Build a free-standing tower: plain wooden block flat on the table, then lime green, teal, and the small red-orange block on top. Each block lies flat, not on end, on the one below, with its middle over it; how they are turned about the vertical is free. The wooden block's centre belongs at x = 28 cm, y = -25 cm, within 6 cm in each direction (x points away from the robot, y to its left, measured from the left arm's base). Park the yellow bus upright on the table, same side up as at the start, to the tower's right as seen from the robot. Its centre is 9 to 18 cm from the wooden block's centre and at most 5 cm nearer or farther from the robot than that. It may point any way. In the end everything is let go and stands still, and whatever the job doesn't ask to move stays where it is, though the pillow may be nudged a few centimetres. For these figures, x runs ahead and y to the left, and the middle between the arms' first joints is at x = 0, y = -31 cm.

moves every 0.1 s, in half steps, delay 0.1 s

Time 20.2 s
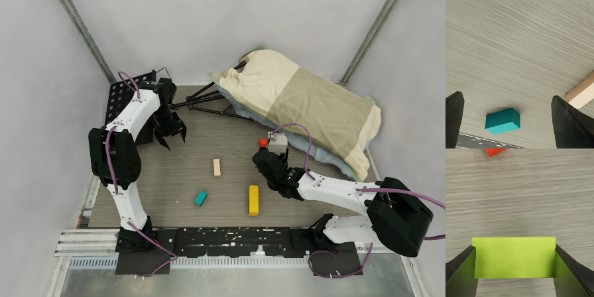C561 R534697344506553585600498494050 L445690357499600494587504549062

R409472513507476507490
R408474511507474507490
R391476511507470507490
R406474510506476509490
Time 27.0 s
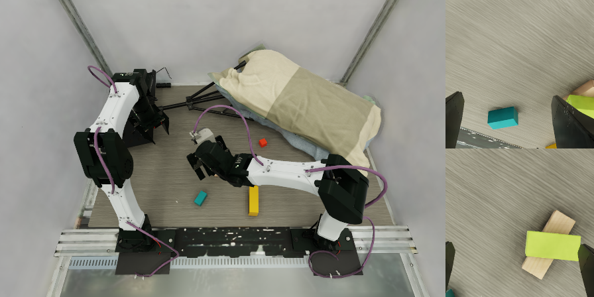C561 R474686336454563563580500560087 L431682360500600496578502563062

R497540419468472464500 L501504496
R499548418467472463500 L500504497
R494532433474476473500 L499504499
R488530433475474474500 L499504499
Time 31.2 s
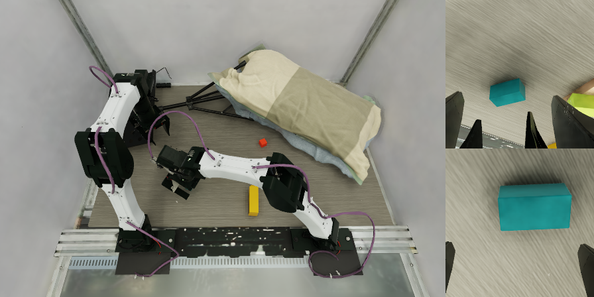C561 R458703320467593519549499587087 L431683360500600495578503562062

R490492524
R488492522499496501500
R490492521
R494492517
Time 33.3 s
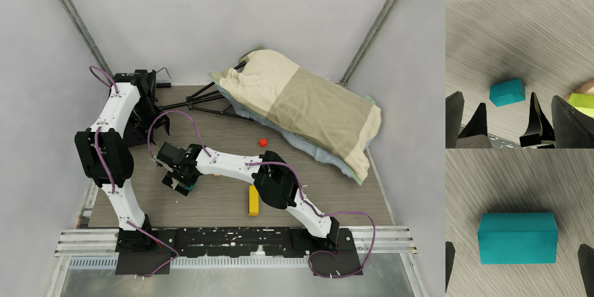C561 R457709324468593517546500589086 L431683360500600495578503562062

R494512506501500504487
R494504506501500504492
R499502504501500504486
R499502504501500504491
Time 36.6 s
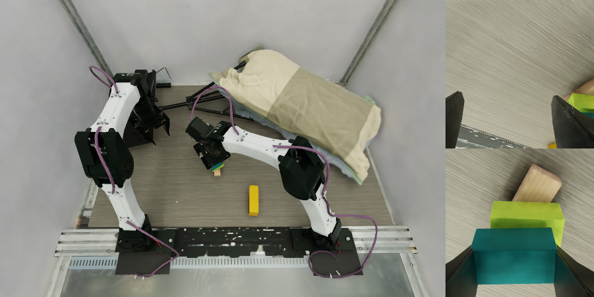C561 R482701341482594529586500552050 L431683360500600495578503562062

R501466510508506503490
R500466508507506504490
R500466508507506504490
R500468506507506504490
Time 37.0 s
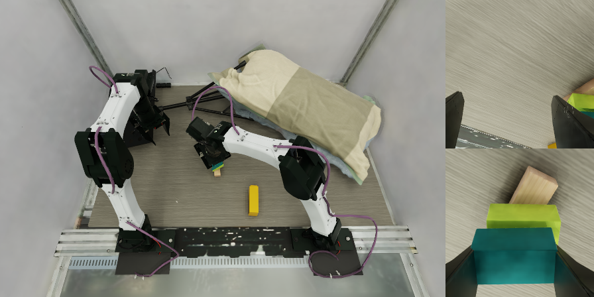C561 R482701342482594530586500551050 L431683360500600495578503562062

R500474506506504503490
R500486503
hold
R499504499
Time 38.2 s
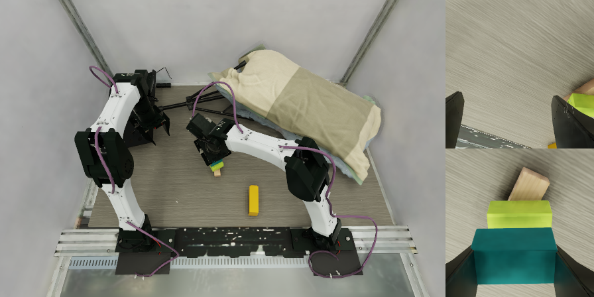C561 R482695343481592534588500548050 L431683360500600495578503562062

R500508497
R503516500
R504522501
R506528503500500500490
R506528503
R506532503
R504530504
R503532506
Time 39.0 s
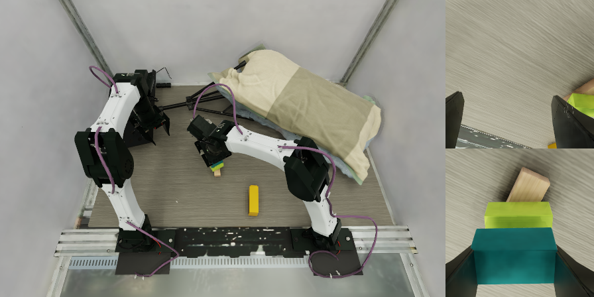C561 R482697343481592534588500548050 L431683360500600495578503562062

R504532504
R504526504
R504522504
R506522503
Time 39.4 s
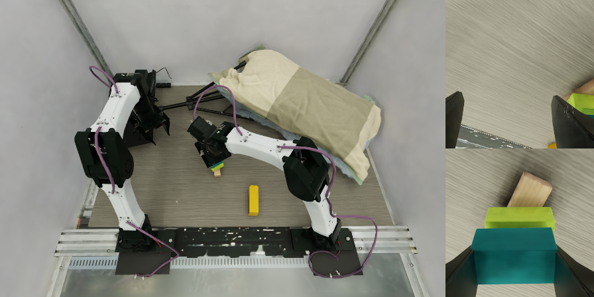C561 R482699343480592534588501548050 L431683360500600495578503562062

R507522502
R507518502
R503510503
R500504503
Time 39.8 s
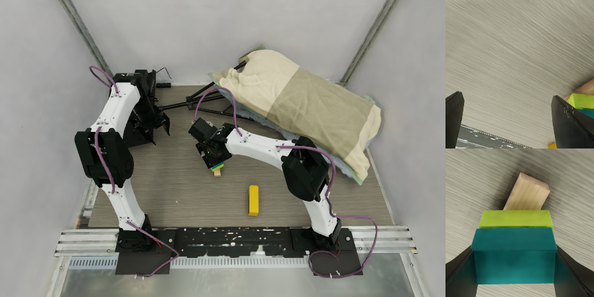C561 R483701343481592534588500548050 L431683360500600495578503562062

hold
hold
hold
hold
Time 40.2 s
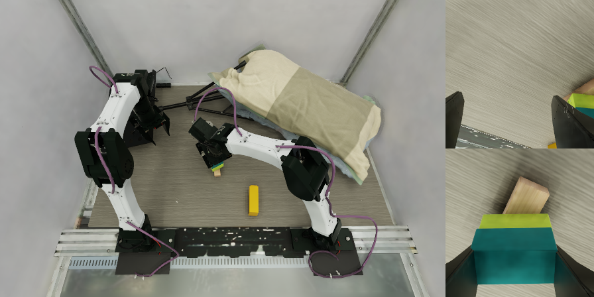C561 R482701344481592534588501548050 L431683360500600495578503562062

R500500497499500499539
R500500497500500500539
R500498497500500500531
R500496497
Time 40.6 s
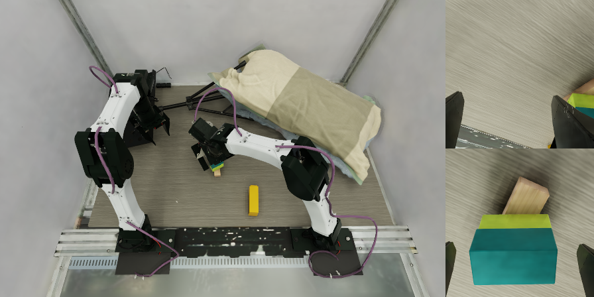C561 R482702344481592534588500548085 L431683360500600495578503562062

R500466497
R500436497
R512396486500512500494
R520362478501524501494
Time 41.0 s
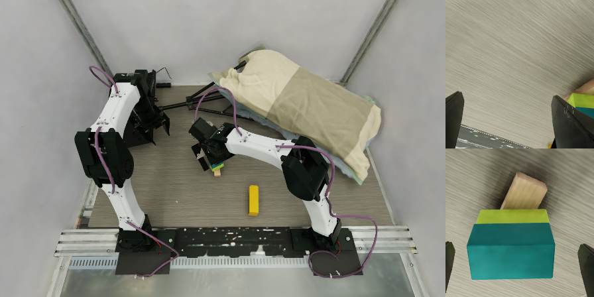C561 R483701343482592533588500548087 L431683360500600495578503562062

R543376455501532501489
R563396436501534501493
R573412426501534501495
R576442421503534500493
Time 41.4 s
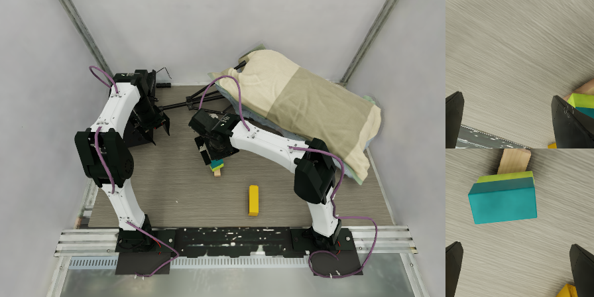C561 R487687340485593535593500537076 L431683360500600495578503562062

R576466424501534499493
R578486425501534499495
R573492429503534500500
R570494432506536503500
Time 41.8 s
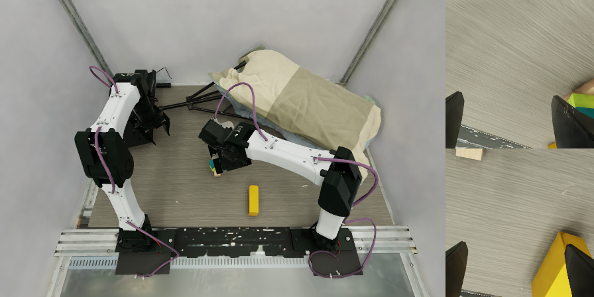C561 R497684329491593535596499527069 L431683360500600495578503562062

R565496435507536504500
R562504437507536504500
R555508447508534506500
R547510457508532506500
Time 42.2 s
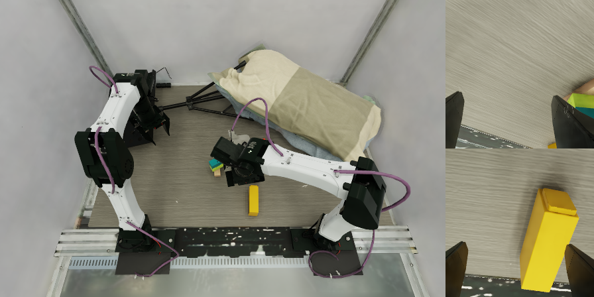C561 R508687318497594535599498513069 L431683360500600495578503562062

R537506467508528506500
R524506479510524507500
R517506486510520504500
R513506490510518504500
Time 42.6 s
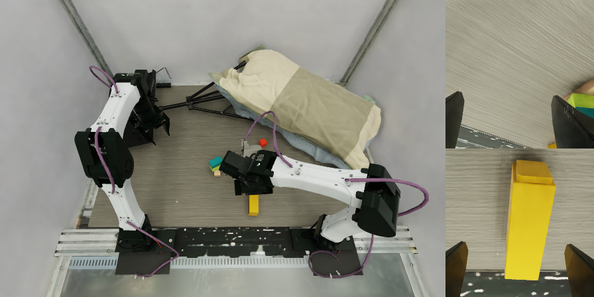C561 R516692311502594535600497501069 L431683360500600495578503562062

R510502493510514504500
R509500494508512506500
R510496496508512506500
R510496496508510506500
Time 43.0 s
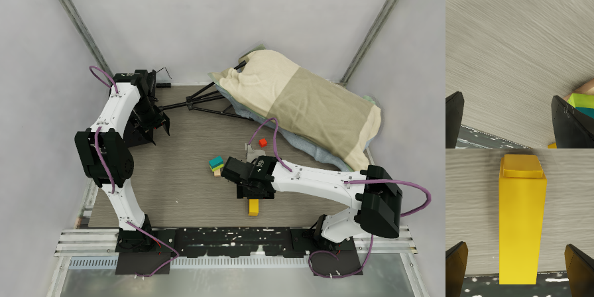C561 R517695309504594535600497496069 L431683360500600495578503562062

R510498496508510503500
R507494496508508503500
R504490499508506503500
R504488501508506503500
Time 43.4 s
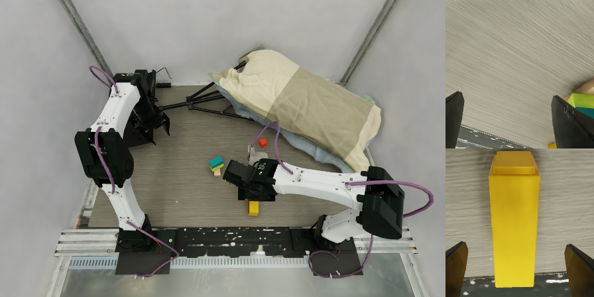C561 R518696308504594535600498493069 L431683360500600495578503562062

R504486504508504503500
R504486504507504502500
R506484503507504502500
R504486501507504502500
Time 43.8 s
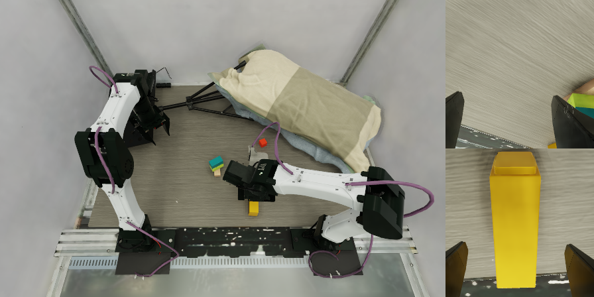C561 R518696308504593536600499492069 L431683360500600495578503562062

R506490500
R507496499
R507502499
R507502499
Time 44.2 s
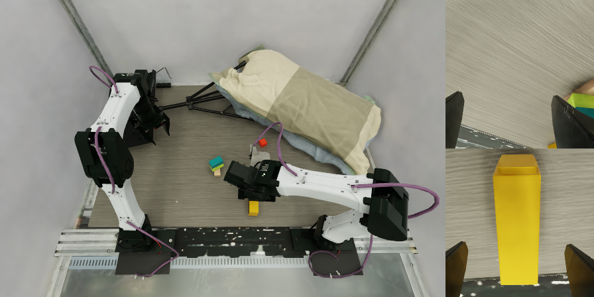C561 R518694308503592539600501490069 L431683360500600495578503562062

R504502499
hold
hold
hold
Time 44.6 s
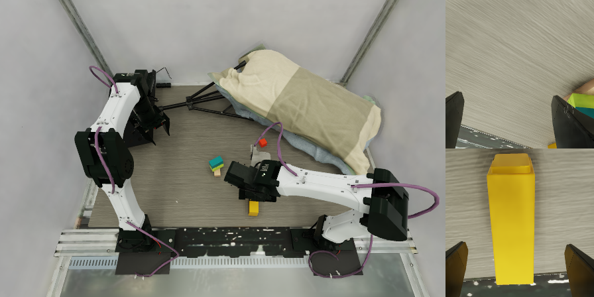C561 R519694308504592539600500490069 L431683360500600495578503562062

hold
R496530499
R494558497
R493576498
R487578501
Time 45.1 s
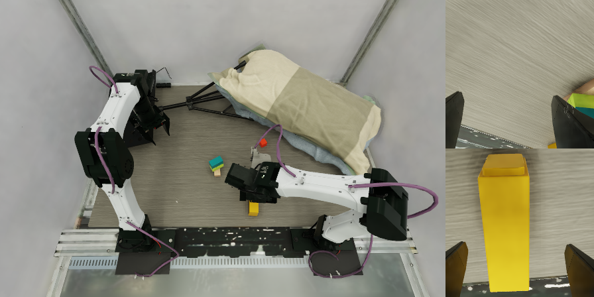C561 R520697308505592538600499490069 L431683360500600495578503562062

R477548505501498507489
R474524508504500510489
R474506508504500510483
R482504504501500507490
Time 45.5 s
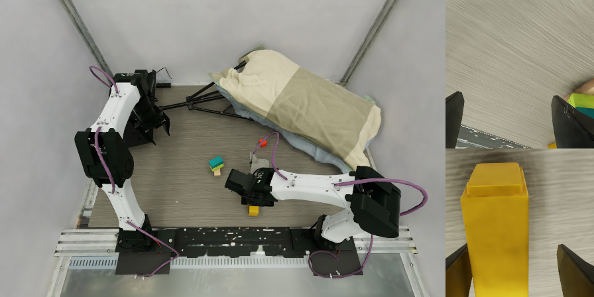C561 R520706307506592538599497490057 L431683360500600495578503562062

R487504501501500504465
R490504501500500503471
R490504501500500503480
R493504501500500503489
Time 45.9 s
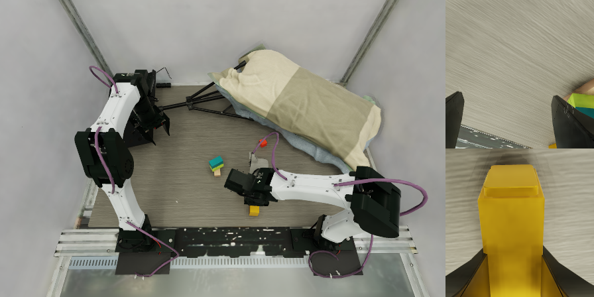C561 R519706308505592538600499491032 L431683360500600495578503562062

R493504501500500503489
R493504501500500503489
R494476506
R494448508
R495426544500486500490
R494410578500474500490
R505430598499466499490
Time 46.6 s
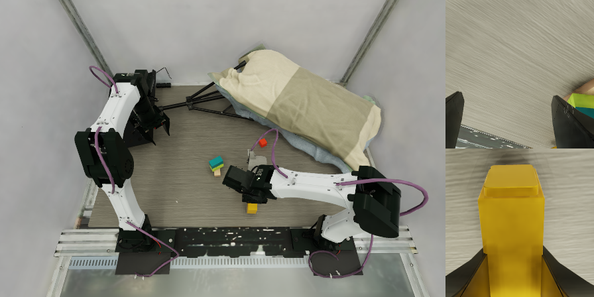C561 R516701311502592540600501492032 L431683360500600495578503562062

R511458595497462494490
R510484582494458491490
R497498581494456494490
R489496583499458501490
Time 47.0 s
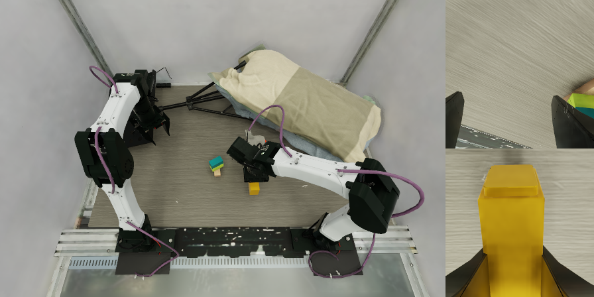C561 R518697325501592539600499501032 L431683360500600495578503562062

R486494578500462506490
R483490566501466507490
R481482546503474509490
R482486536503478509490
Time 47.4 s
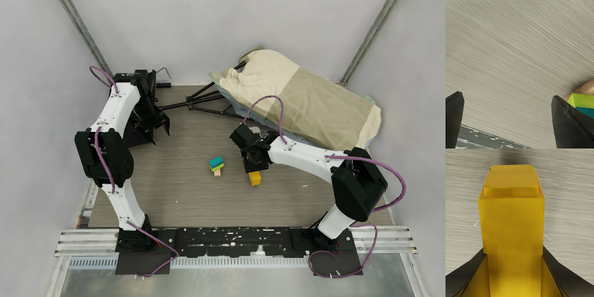C561 R519701336497593536599497516032 L431683360500600495578503562062

R485490531503482509490
R487494532503486509490
R488496531503488506490
R487492527504490507490
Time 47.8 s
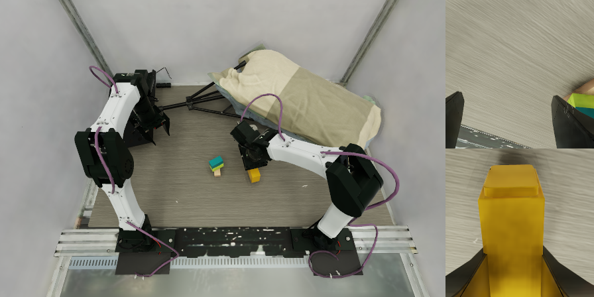C561 R518703339494593536598497522032 L431683360500600495578503562062

R488490525504490507490
R488490525503492509490
R491492525501492507490
R493490521501494507490
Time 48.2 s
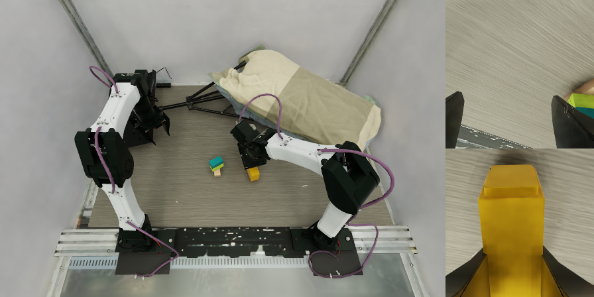C561 R517705341493593536597498524032 L431683360500600495578503562062

R491486517503494506490
R493482513503494506490
R494482511501494504490
R494482511501496504490
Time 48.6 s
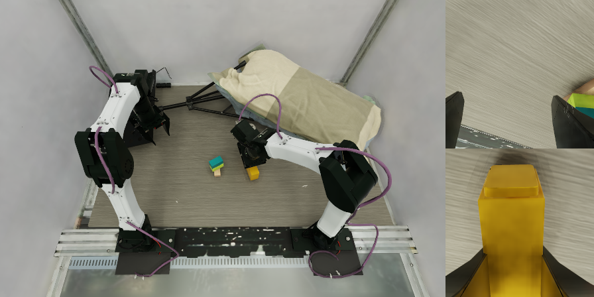C561 R517706343492593536597498525032 L431683360500600495578503562062

R494482511501496504490
R494482508501496504490
R496484507
R499490501
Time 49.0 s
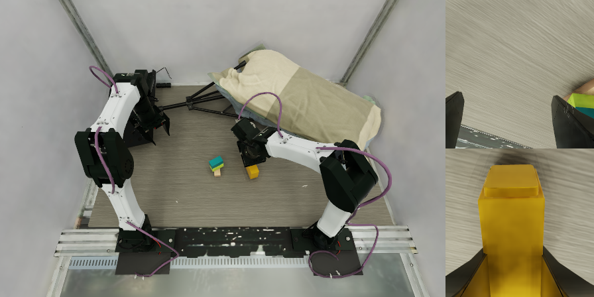C561 R517705344491593537596499527032 L431683360500600495578503562062

R501494499
R503494497
R503496497
R501496499
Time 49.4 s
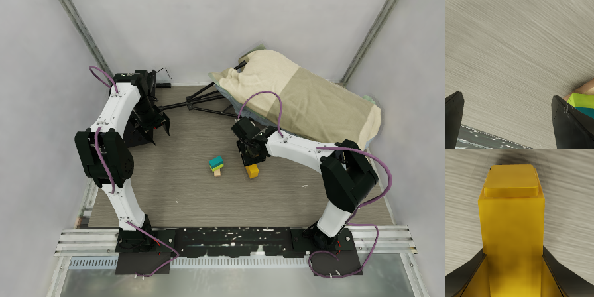C561 R516704344490593536596500528032 L431683360500600495578503562062

R500494500
R500494500
R500494500
R500496500
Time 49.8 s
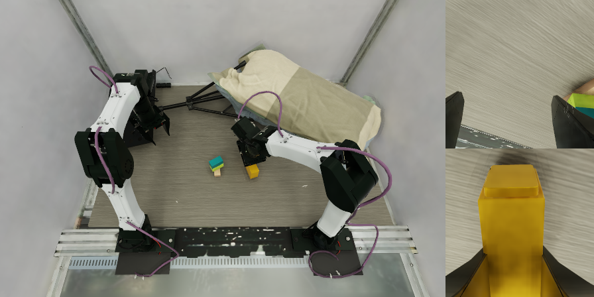C561 R517704344490593536596500528032 L431683360500600495578503562062

hold
R499496501
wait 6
R500512500
R500522500
R500522500
R500522500
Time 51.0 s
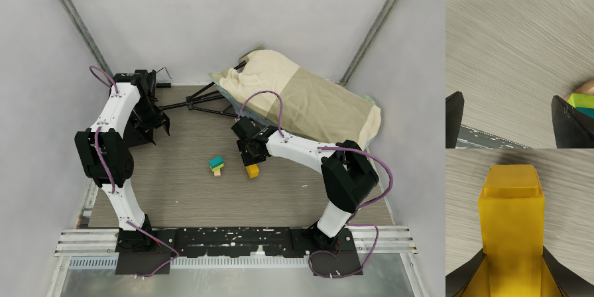C561 R516703344489592537596500528032 L431683360500600495578503562062

R503522497
R506522494
R506522494497502497539
R506522494497502497539
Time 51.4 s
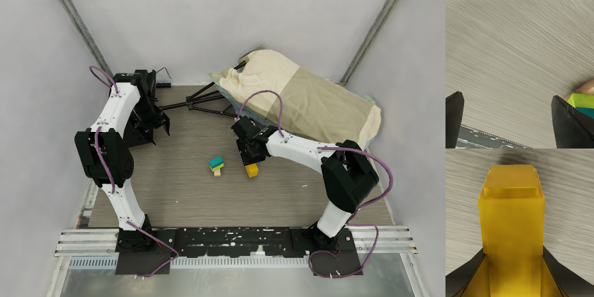C561 R516703345489592537596501528032 L431683360500600495578503562062

R506518494497500497532
R506514494
R504478496499500499500
R501442496501500501500
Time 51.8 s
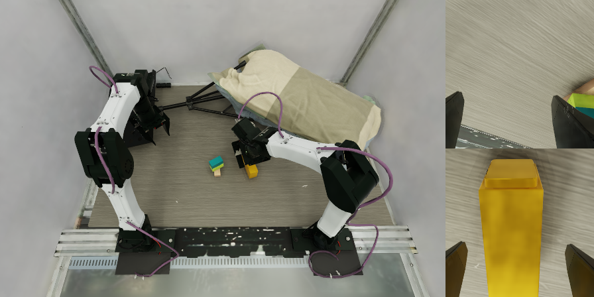C561 R516705344489592537596500528070 L431683360500600495578503562062

R503402492517498506500
R502364493534496512500
R511344497548496518495
R525350500552494516495
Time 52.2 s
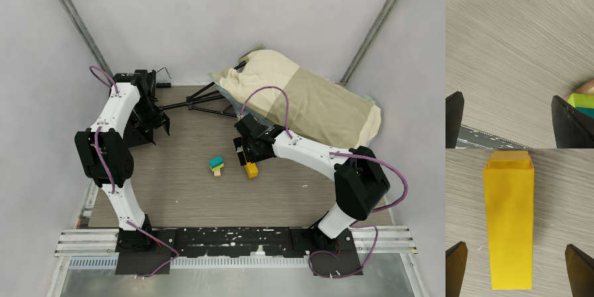C561 R517693344485588545596502528069 L431683360500600495578503562062

R545424521546496511493
R552488548542494506500
R546528562537494503500
R535540577539494506500
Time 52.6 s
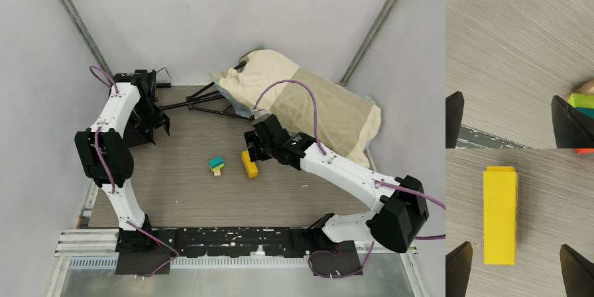C561 R521679344477575562595505530063 L431683360500600495578503562062

R516526582546488514500
R501512582549486519500
R496508588552486522500
R489502589552486522500
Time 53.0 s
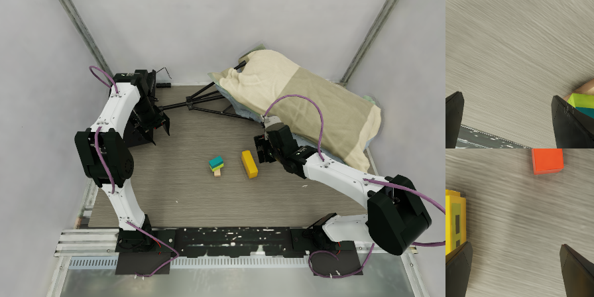C561 R531693352477566571595501530062 L431683360500600495578503562062

R487506585549486519500
R485500568539486515500
R481488560538486513500
R478478555535488513500
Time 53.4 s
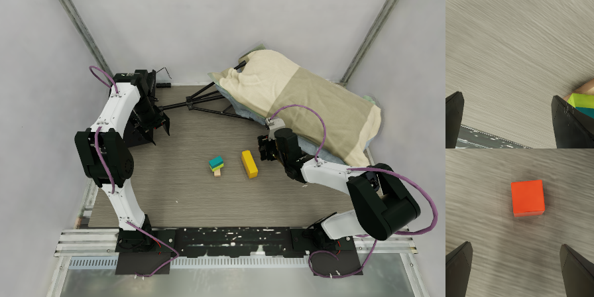C561 R533700361472553580595502532062 L431683360500600495578503562062

R482484548532490510500
R487492538525490509500
R488492534524492507500
R490490530521492507500
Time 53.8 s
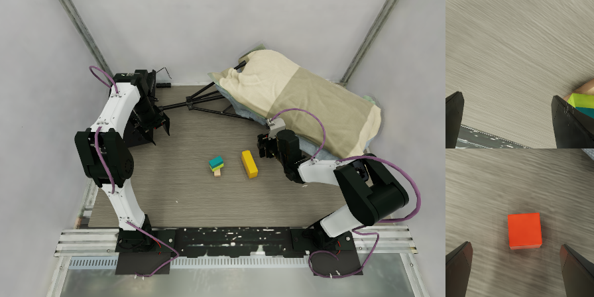C561 R532700366468544584594503534062 L431683360500600495578503562062

R488490528520492506500
R491492525518492505500
R491492522515492505500
R491492517514494503500
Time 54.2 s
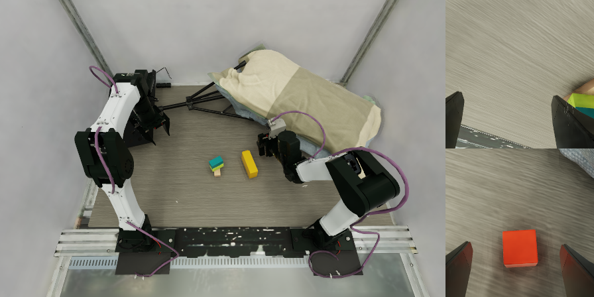C561 R532702369466538586594503535062 L431683360500600495578503562062

R491490511510494502500
R491488508508494500500
R493492507506494500500
R491492506506494500500
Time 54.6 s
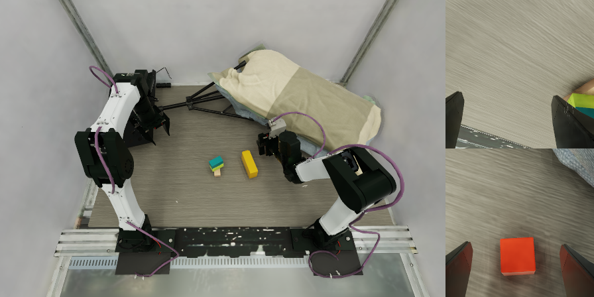C561 R532701370466535587593503535062 L431683360500600495578503562062

R491492506506494500500
R494494506506496500500
R496498504
hold
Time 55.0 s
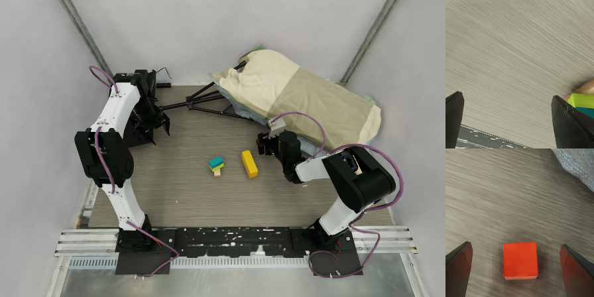C561 R531701371464533587593503537062 L431683360500600495578503562062

hold
hold
hold
hold
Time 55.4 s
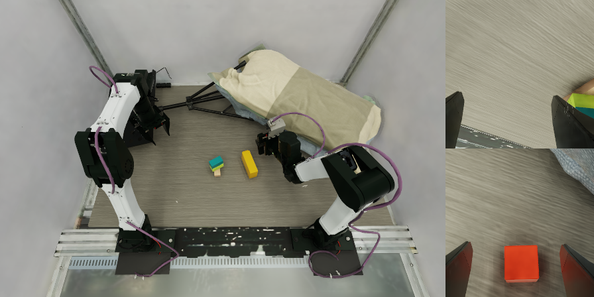C561 R531701371464532587593502538062 L431683360500600495578503562062

hold
R503522503500498500500
R506546506500494500500
R504560504
R501560499
R494526497504496501493
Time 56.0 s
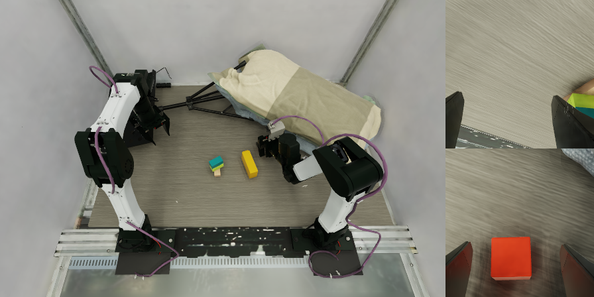C561 R533709372463535586592502538062 L431683360500600495578503562062

R492500500506498503493
R497500494500498500487
R497500494500498500492
R497500494500498500486
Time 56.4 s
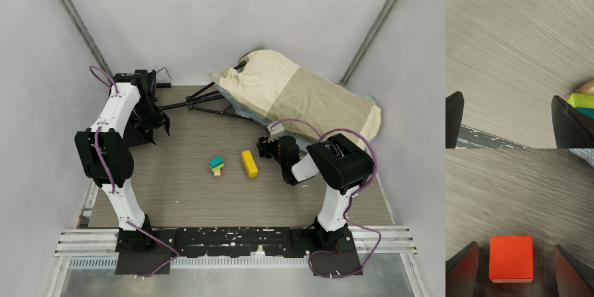C561 R532710372462532587592502539051 L431683360500600495578503562062

R497500494500498500491
R497500494500498500468
R499500493499498499473
R497500494500500500482
